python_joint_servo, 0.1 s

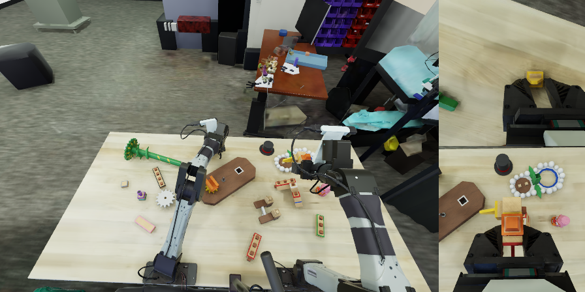R joints 1 73 85 -62 0 0, 339 -244 262, 64 1 -77, 1 -100 0, 31. L joints -18 147 133 -51 -17 -31, 591 123 24, 47 16 -87, 31 -95 -1, 30. Camera -58 76 865, 63 1 -78, 4 -100 2
right.servo_j([0.018, 1.272, 1.485, -1.087, 0.006, 0.001])
right.gripper.move(0.031)
left.servo_j([-0.306, 2.559, 2.315, -0.888, -0.301, -0.549])
left.gripper.move(0.030)

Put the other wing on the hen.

right.servo_j([0.023, 1.271, 1.480, -1.080, 0.004, -0.006])
right.gripper.move(0.000)
left.servo_j([-0.306, 2.560, 2.320, -0.892, -0.301, -0.549])
left.gripper.move(0.000)
